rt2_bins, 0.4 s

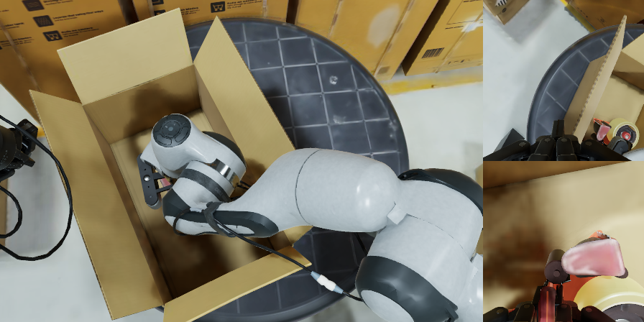R 446 161 94, -1 1 -100, 99 14 -1, 17. L 439 423 408, 23 -2 -97, 69 -70 18, 0. Camera 86 82 1164, 37 -5 -93, -12 -99 0

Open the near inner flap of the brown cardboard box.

0 128 128 115 128 128 128 255 164 133 128 127 129 128 255
